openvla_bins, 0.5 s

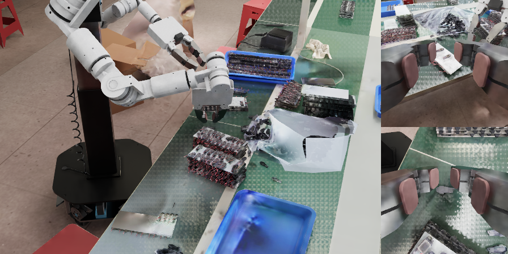R 81 -35 2001, 0 44 90, 100 1 0, 31. L 40 -275 2113, 67 71 -22, -67 45 -59, 46. Base. Camera 1131, 0 -83 -56

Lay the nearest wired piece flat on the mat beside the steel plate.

129 117 126 139 132 130 78 128 128 128 128 128 128 118 128 128 128
